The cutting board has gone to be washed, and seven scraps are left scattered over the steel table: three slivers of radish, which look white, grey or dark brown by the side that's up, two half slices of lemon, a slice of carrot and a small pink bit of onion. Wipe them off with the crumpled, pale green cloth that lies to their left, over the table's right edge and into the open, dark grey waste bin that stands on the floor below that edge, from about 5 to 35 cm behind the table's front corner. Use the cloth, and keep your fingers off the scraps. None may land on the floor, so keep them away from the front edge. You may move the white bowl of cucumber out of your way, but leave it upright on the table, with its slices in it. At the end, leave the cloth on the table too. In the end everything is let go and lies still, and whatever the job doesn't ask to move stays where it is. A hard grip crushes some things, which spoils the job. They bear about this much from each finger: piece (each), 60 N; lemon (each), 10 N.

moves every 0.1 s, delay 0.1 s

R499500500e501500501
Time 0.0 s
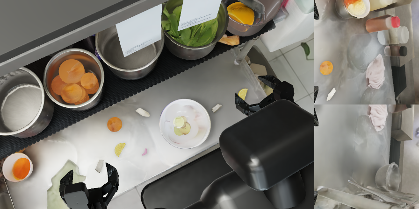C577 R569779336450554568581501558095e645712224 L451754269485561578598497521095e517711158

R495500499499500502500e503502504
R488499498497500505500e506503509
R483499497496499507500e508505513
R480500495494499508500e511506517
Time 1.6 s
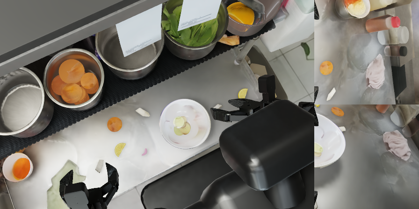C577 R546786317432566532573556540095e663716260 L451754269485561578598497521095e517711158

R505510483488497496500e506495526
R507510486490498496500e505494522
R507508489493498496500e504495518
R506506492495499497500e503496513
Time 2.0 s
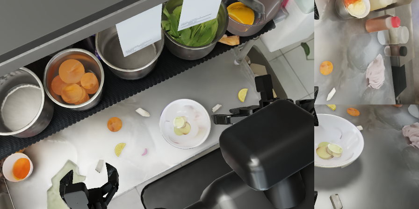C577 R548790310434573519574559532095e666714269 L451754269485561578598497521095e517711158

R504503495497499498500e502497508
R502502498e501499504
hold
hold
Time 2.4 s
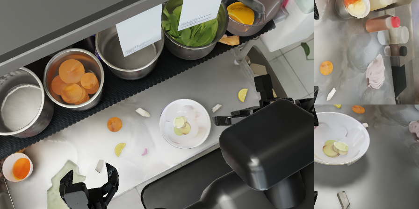C577 R549791308435575515575559530095e666713272 L451754269485561578598497521095e517711158

R501502499
R501502499
hold
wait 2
R497507501500500500460 L493511494499500500471
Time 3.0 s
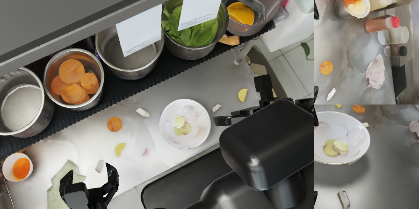C577 R549791308436575515575559530095e666714272 L451754269485561578598497521095e517711158

R493513502500500500460 L485523487497500500471
R489516503500500501460 L483531483496500499475e479487488
R492508503500501501460 L491518490498500499487e481484487
R493508503500501500477 L491520487496500499500
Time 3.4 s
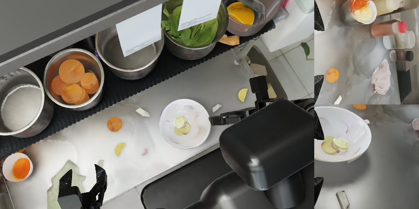C577 R547796309436575515575559530056e663717272 L445762265485563576598498521068e513709156

R491511503500500500487 L486525486496500499500
R490513503500500501495 L483529484496500499500
R490509503 L483528486497500499500e480494495
R492508502 L483529485497500499500e478494495
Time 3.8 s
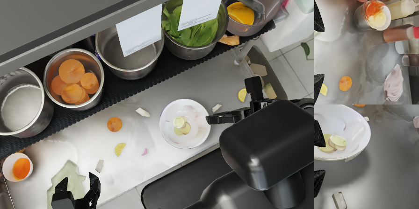C577 R544801310435575515575559530039e660721272 L439771260485567573598498521066e507707155

R492506502 L484531482496501499500
R493506502 L483530483496500499500
R492506502 L482528485496500499500
R492507501 L483527486497500500500
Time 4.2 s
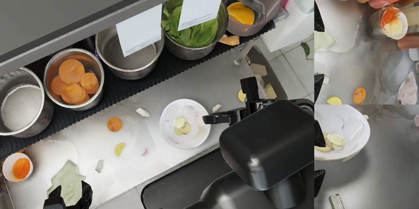C577 R542804310435575515575559530039e657724272 L431783253486570570598498521066e500707155

R492506501 L482528486497500500500
R492506501 L483529485497500499500
R492506502 L482527486497500499500
R495503501500500500461 L482528485496500499500
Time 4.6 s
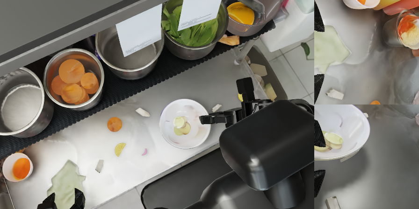C577 R539807311435575515575559530039e655726272 L424794247486574566598499521066e495709157

R497500501500500500461 L483526487497500500500
R499499500500500500471 L486522489498500500500
R499500500500500500490 L490517492498500499500
R501501500500500500494 L494508497
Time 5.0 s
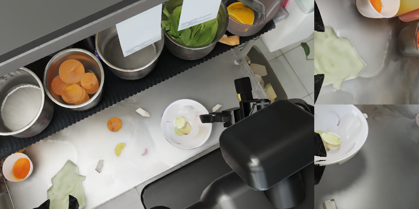C577 R538807311435575515575559530007e653727273 L418804242486576563598500521066e490712159

R501501500500500500494 L498502500
R501495500500501500494
R501489500
R500487500
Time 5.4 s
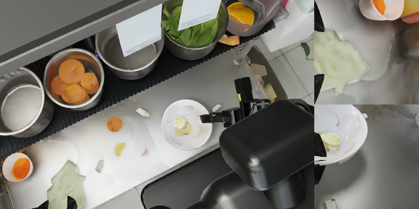C577 R538806311436575515575558530007e654727272 L416805242486577563598500522066e488712160

R498490501
R497490501
R498490500
R497489500
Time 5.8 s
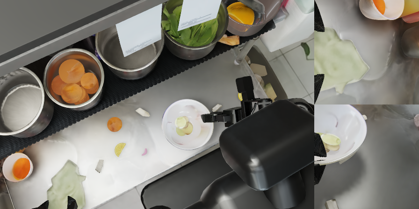C577 R539804311436575515576558530006e655726272 L417805242487577563598500521066e488712160

R498491500
R497491501
R498491501
R497490500
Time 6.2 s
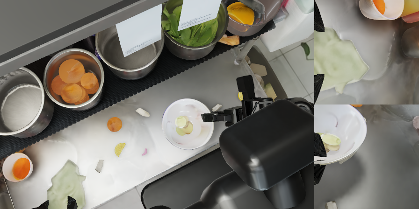C577 R539801311436575515576558530006e655726273 L417805242487577563598500521066e488712160

R498493500
R497495500
R498496501
R497496500
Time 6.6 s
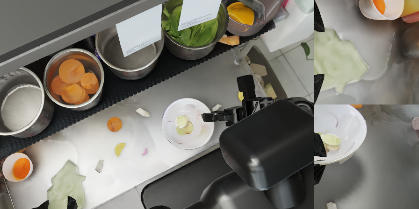C577 R539800311436575515576558530006e656725273 L417805242487577563598500521066e488712160

R497496500
R497496500
R498496500
R499498501
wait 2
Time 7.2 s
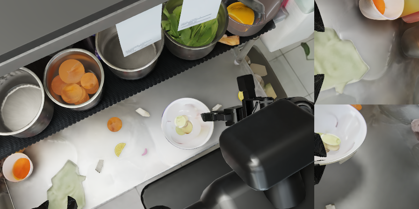C577 R538799311435575515575559530006e655725273 L417805242487577563598500521066e488713160

hold
R498500508500503500494 L498506502500507500500
R496500515500506500494 L497512503500514500500
R492500527500511500494 L496517501500509501500
R489500534500515500494 L498519500
R490499527500511500494 L501515500
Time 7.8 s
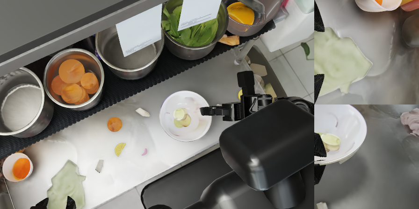C577 R537800318438575522578558521006e652728271 L416810243494576564600500509066e482714163

R490499526500511501494 L500511500
R490500533500514501494 L499512500
R491499526500511500494 L500510500
R490498526501511500494 L500508500
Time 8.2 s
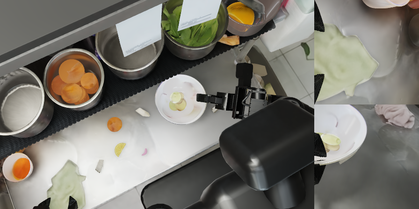C577 R534800330443575532581558507006e645733269 L416815243494576564600500509066e482716165

R489499532501514501494 L500509499
R490499524500511501494 L500509498
R490499525500511501494 L501507497499499499485
R489500532500514500494 L502505496498499499484
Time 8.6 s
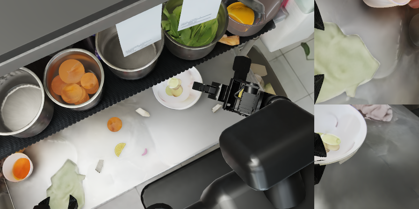C577 R532800341449575542581559494006e636738268 L415816244494576565600500508066e481718166

R490499524500510500494 L502504496498499499487
R488498525500510501494e480507510 L502504496499499499490
R489500531500514500494e476508514 L502504495499499500491
R488498525501510501494 L502504495499499500491
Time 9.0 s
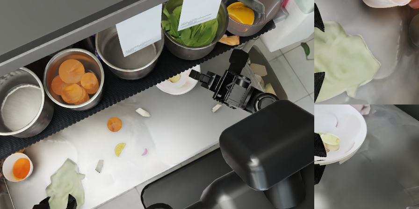C577 R530801352458576550579558479006e627741269 L415816244494576565600500509060e481718166

R487500522501508501494 L502504495
R489506526500510500494 L502504495
R489510520500507500494e484502521 L503505495
R490513512e496499523 L503505495
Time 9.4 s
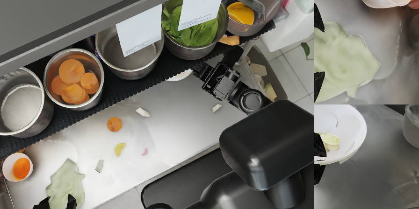C577 R527802362465575556574559468006e618744273 L415816244494576565600501509059e481718166

R496514506 L503504495
R498511503 L503504495
R499506501 L503505495
R501505498e503499506 L503505495
